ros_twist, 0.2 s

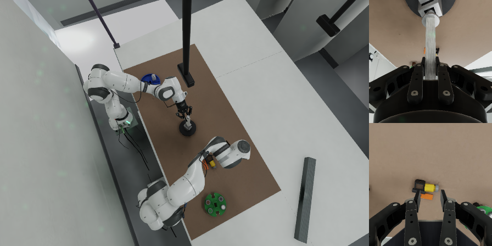R 612 -322 253, 0 1 -100, 14 -99 -1, 40. L 476 45 221, 5 -71 -70, 100 7 1, 21. Camera 273 -331 1453, 13 28 -95, 91 -42 0

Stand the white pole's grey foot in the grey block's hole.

right_twist: {linear: {x: 0.000, y: 0.000, z: 0.000}, angular: {x: 0.00, y: 0.00, z: 0.00}}
right_gripper: {position: 0.040}
left_twist: {linear: {x: 0.001, y: -0.002, z: -0.022}, angular: {x: 0.00, y: 0.00, z: 0.00}}
left_gripper: {position: 0.000}
